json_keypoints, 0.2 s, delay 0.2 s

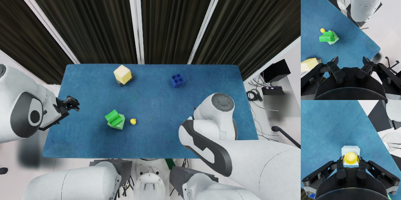R 303 -184 95, 0 0 -100, -85 53 0, 43. L 240 389 246, 0 0 -100, -70 71 0, 85. Camera 114 21 851, 37 4 -93, 12 -99 0
{"right": {"points": [303.0, -184.5, 215.1, 330.2, -201.1, 95.2, 276.6, -167.7, 95.0]}, "left": {"points": [240.7, 389.7, 366.0, 203.4, 426.6, 246.1, 277.1, 352.1, 246.0]}}

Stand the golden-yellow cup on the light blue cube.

{"right": {"points": [305.8, -183.3, 216.6, 316.1, -189.3, 96.6, 296.3, -176.9, 96.6]}, "left": {"points": [240.8, 389.6, 366.0, 203.6, 426.5, 246.1, 277.0, 352.1, 245.9]}}
